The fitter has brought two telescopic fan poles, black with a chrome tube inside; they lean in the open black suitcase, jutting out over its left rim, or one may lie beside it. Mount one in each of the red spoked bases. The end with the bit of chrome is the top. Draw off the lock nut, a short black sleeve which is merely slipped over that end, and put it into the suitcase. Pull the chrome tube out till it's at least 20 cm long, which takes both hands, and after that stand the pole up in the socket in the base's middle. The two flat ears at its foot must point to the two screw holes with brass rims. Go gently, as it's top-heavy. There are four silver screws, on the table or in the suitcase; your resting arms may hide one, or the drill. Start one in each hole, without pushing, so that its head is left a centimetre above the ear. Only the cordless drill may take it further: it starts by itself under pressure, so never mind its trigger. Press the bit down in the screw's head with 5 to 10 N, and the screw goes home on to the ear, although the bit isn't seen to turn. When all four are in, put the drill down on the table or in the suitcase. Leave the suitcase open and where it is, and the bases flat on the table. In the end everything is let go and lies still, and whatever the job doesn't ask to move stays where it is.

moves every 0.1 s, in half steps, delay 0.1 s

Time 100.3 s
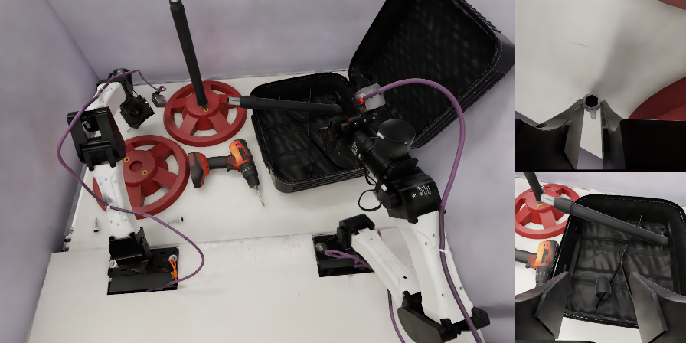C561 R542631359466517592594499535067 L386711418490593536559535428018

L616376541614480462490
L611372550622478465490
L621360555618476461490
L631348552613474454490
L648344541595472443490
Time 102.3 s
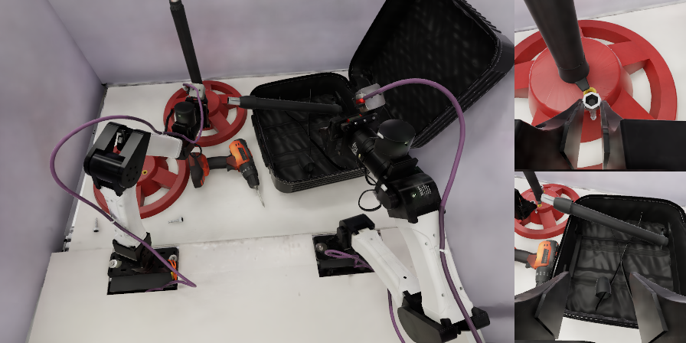C561 R542631359466517592594499535067 L453693421506527596600502493018

L500468504508498496490
L500488496
L502494494
L502494494
L502496494
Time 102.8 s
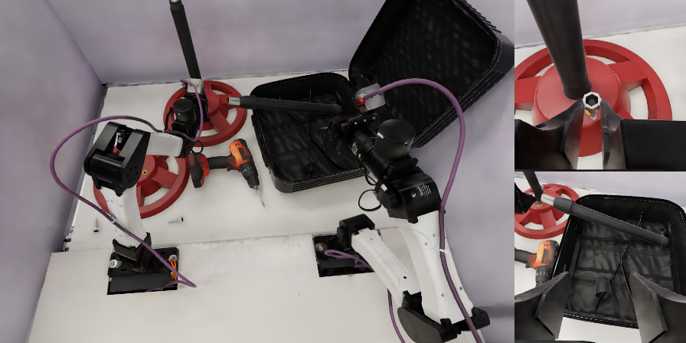C561 R542631359466517592594499535067 L453687423505519598600499496018

L502500494
L502510494
L500516496
L500518496
L498516496
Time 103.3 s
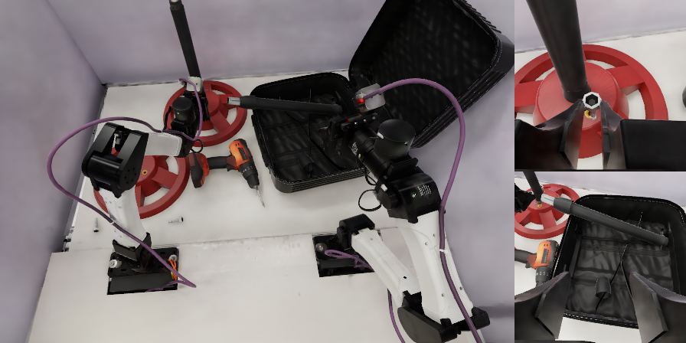C561 R542631359466517592594499535067 L453685423505518598600499495018

L498512498
L498510498
L500508498
L500508498
L500506498
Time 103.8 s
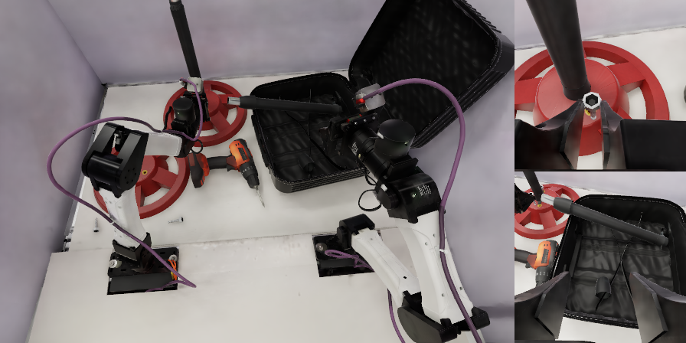C561 R542631359466517592594499535067 L453686423505519598600499495018

L500506498
L500506498
L498508504502500500490
L496508508504500500490
L495510512506500498490
L493514516508500498490
L493518518508500498490
L493522520508500498490
L491518520510500499490
L491512518510500501490
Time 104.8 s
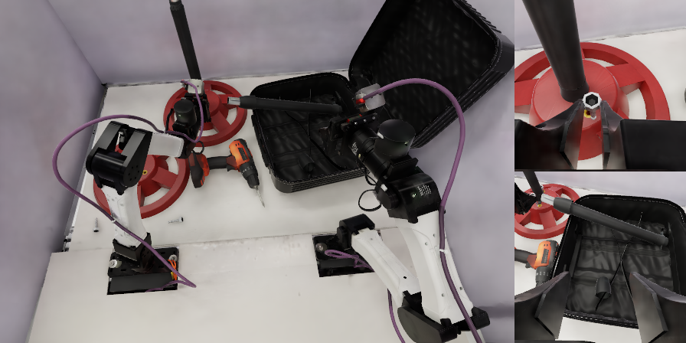C561 R542631359466517592594499535067 L454688424505517598600498495018

L489508515508500500490
L491504512506500500490
L491502510
L491504510
L491506510
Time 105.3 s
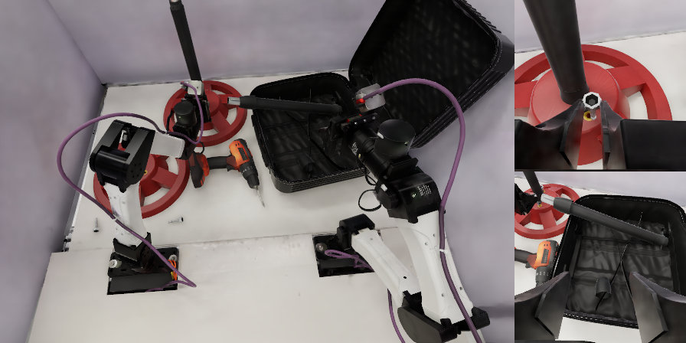C561 R542631359466517592594499535067 L453688425506514599600498495018

L491506510
L492506508
L496504506
L502496504
L504494502
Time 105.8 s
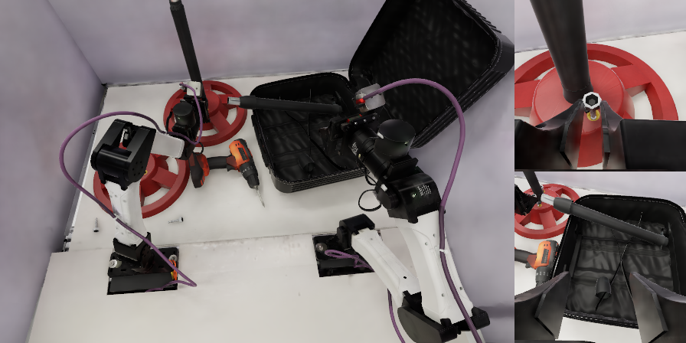C561 R542631359466517592594499535067 L452690425505514599600498495018

L502494502
L502496502
L502496502
L502496502
hold
L502496502
L502496502
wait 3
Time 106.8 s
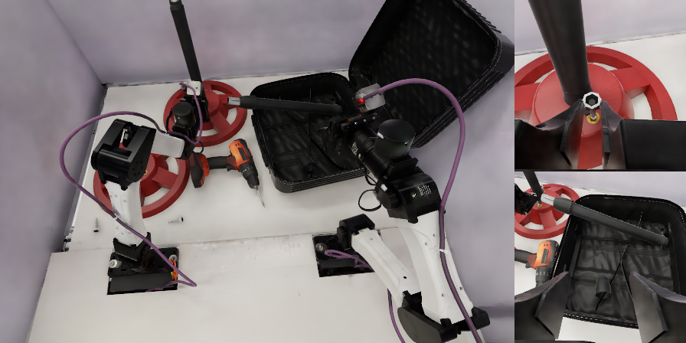C561 R542631359466517592594499535067 L452689426505513599600498495018

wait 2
L500504500
L500506500
L500510500
L500514500
L498520500
L498522502
L498518502
L498522500
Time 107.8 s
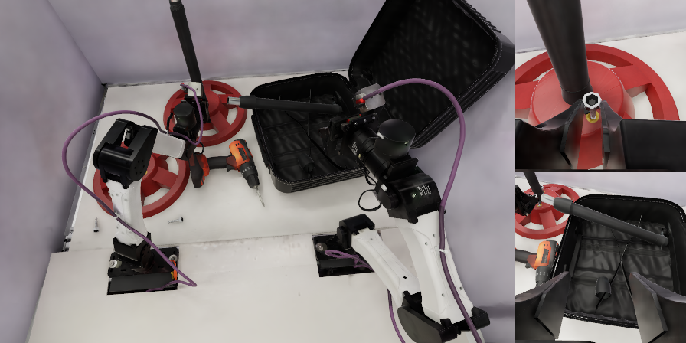C561 R542631359466517592594499535067 L452691426505513599600498495018

L498524500
L500522498
L500522498
L500516498
L498512498
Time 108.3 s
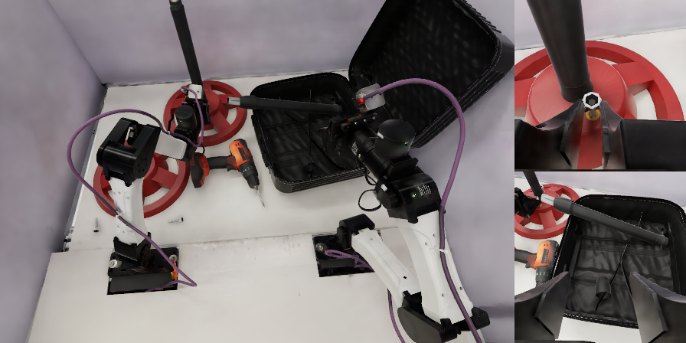C561 R542631359466517592594499535067 L452694426505513599600499495018

L498510498
L500508498
L500506498
L498506498
L498506498
L500504498
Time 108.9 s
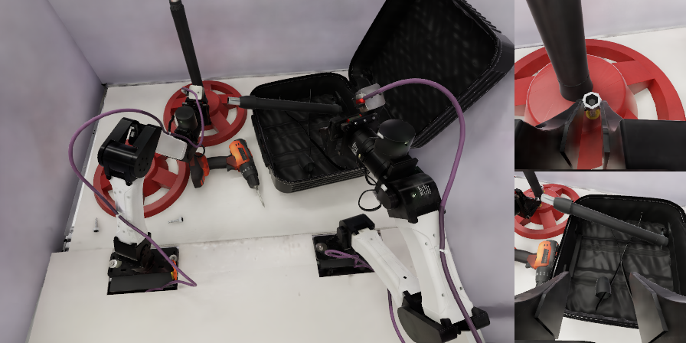C561 R542631359466517592594499535067 L452695427505513599600499495018

L498504498
L498504496
L498504496
L498504496
L498504496
L498504496
L498504498
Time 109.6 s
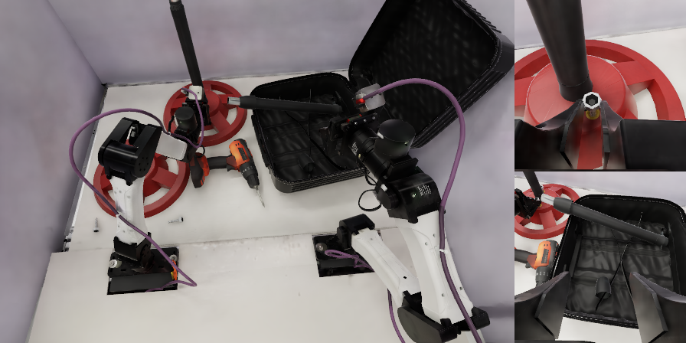C561 R542631359466517592594499535067 L452695426505513599600499495018

L500504498
L500504498
L500504498
L500504498
hold
hold
L500504498
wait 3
L498504500
R495508512498496494500 L498504500500498500514
R489516523497492488500 L498504500500498500508
R477536551494480474500 L498498498500498500507
R464552576492466461500 L500488498
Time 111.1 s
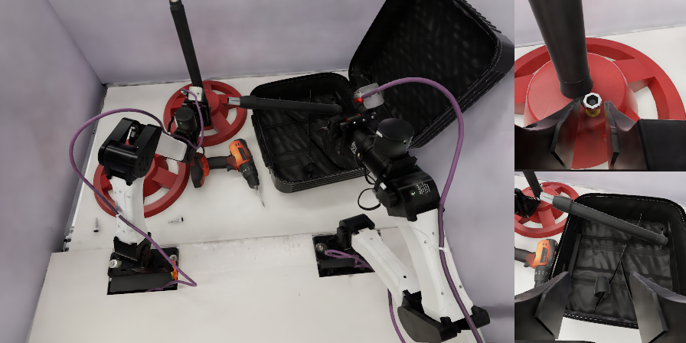C561 R541632360465519592593497536067 L452695426506513599600499495027

R450572605491452447500 L504472492
R441582621491440439500 L507458484
R433582626494430434500 L506432462
R433570628498426434500 L507400444506502498500
R434552630504424434500 L497378420506502498500
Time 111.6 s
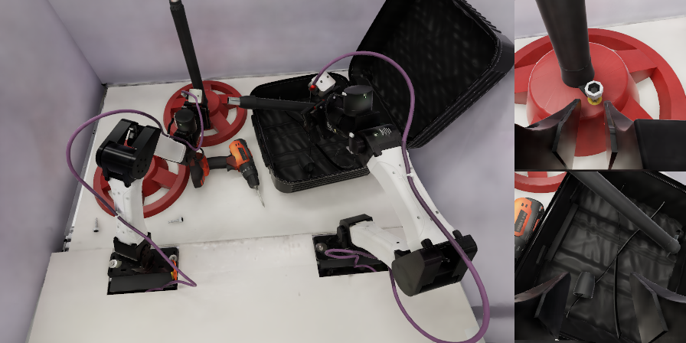C561 R531654381454548575576478561067 L451696422505517598600500495026

R435546628506422436500 L483372405504502498500
R431554624502420434500 L468384386500502500500
R431570614494420434500 L461398376494502502500
R440574595492426437500 L457410369490504501500
R451572579489434439500 L456418367488504503500
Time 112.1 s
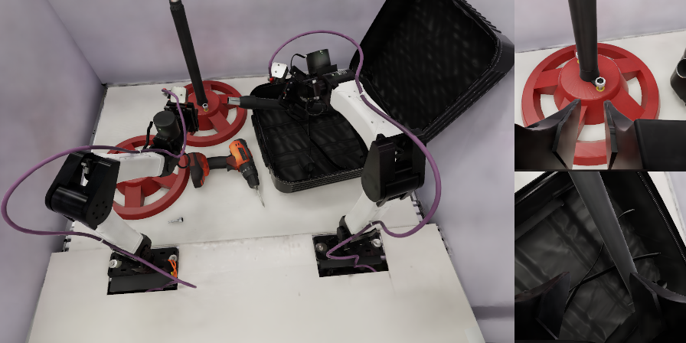C561 R518669408451569552533459585067 L446672402506513599600498494026

R471554546491448451500 L454430365484504503500
R480538527492460459500 L454442363480506505500
R494522498492474473500 L456454361476506507500
R499508486493484484500 L454462361474508506500
R499504480495488490500 L454460361472508506500
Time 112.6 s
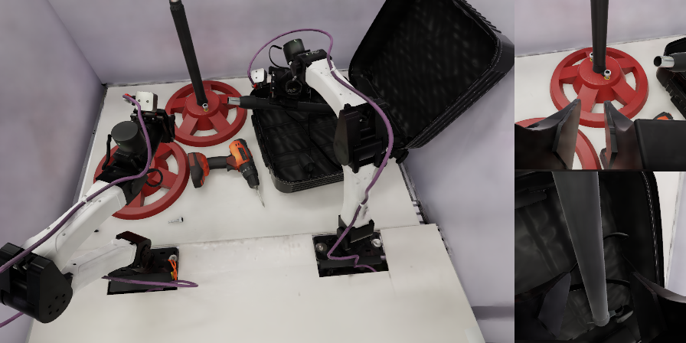C561 R513679419458582539501458591067 L437652376507512599600498493026

R497502480494492494500 L454444363474508506500
R495502484494492496500 L459442371476508505500
R495502484494494496500 L465452380478508505500
R493500486496494496500 L477478407478508505500
R495502490 L488496429478508505500
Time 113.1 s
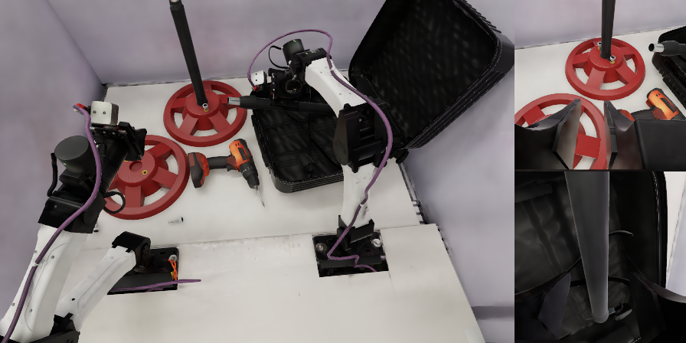C561 R514679417459584536497459591067 L427636353507517598600498493026

R496502494 L499504454482508505500
L502500470490506503500
L503492480496506502500
L503486486
L503480488
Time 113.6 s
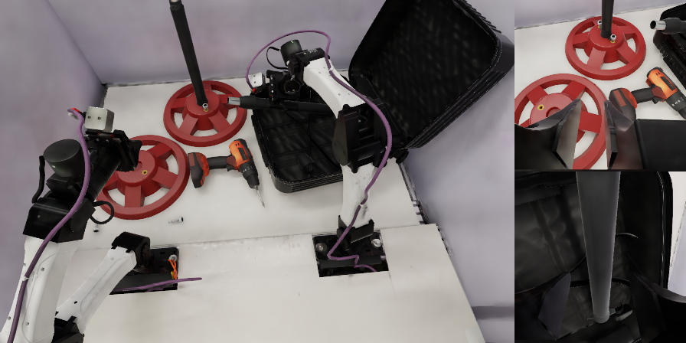C561 R513680416459585534494460592067 L426639347508528596600499492026

L503476490506504500500
L502476492506504500500
L500482494
L500492498
hold
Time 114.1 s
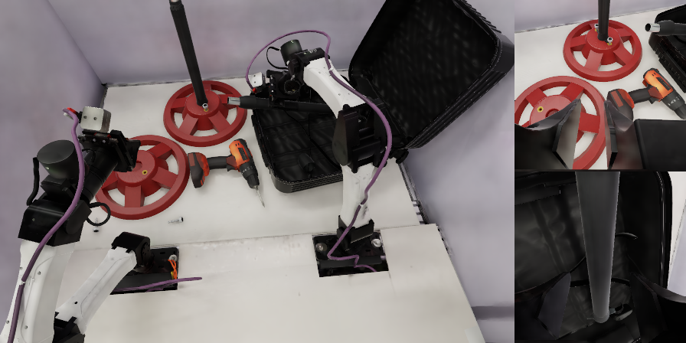C561 R513680416459585534494460592067 L426636346510526596599499490026

hold
hold
hold
R496508506
R492516508500502502500
R481534515
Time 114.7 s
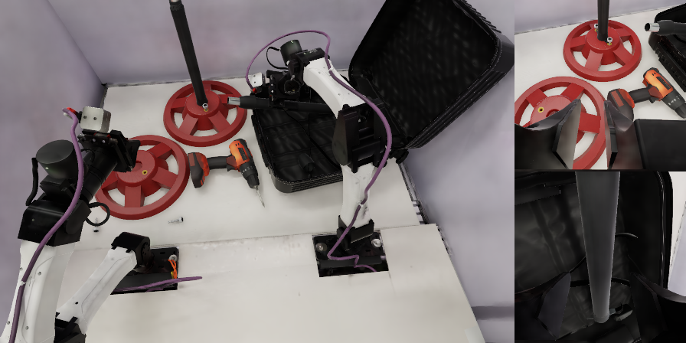C561 R513680416459585534494460592067 L426636346511526596599499489026

R473548518
R475542513
R473546510500504502500
R478544507
R480546507
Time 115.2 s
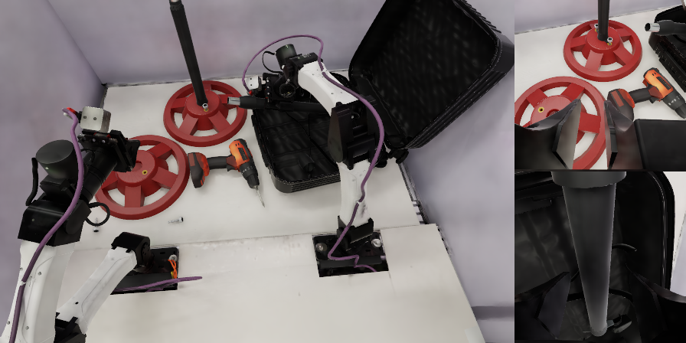C561 R510686420459584535495459591067 L426636346511526596599499489026

R482544505
R484542501
R486536499
R486532497
R486532497
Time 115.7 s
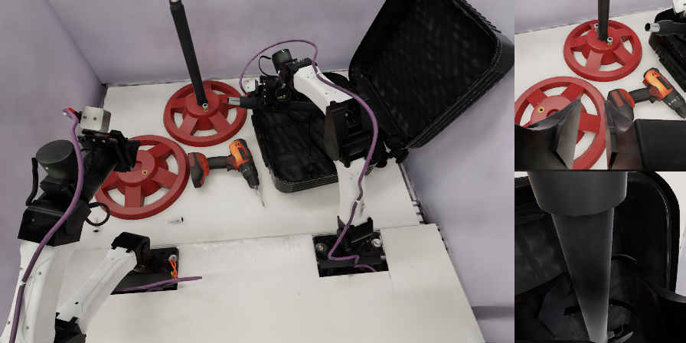C561 R507691422459584536496458591067 L426636346511526596599499489026

R488530495
R490530493
R490530493
R490524493
R492522492
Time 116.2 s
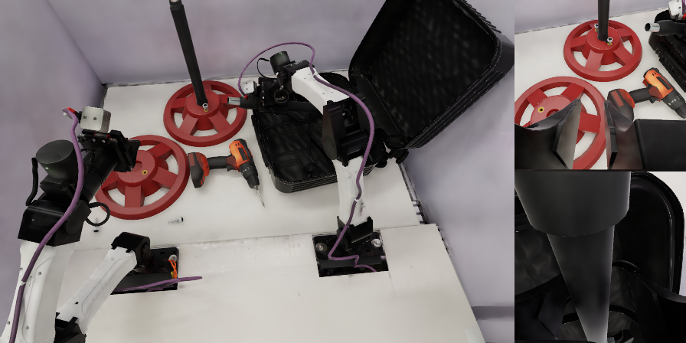C561 R506693423459584537496458591067 L426636346511526596599499489026

R493520490496502500460
R495518488496502500460
R495516488496502500460
R497512490496500500464
R497512490498500500464
